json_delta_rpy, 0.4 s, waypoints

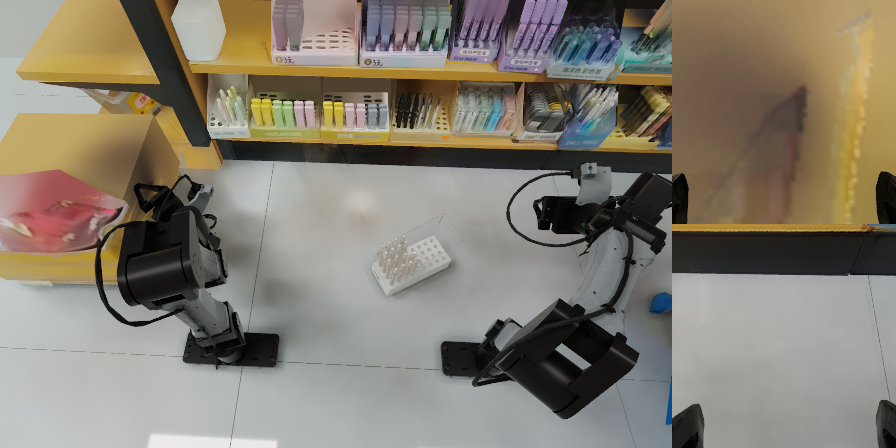R 278 -395 200, 75 4 -66, 5 -100 -1, 84. L 280 475 158, 58 82 1, 2 0 -100, 90. Camera -166 40 857, 50 3 -87, 5 -100 0

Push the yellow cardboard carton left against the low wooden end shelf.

{"right": {"position": {"x": 0.1, "y": 0.1, "z": 0.2}}, "left": {"position": {"x": -16.6, "y": 32.5, "z": 11.9}, "rotation": {"roll": 0.0, "pitch": -4.3, "yaw": 7.4}}}
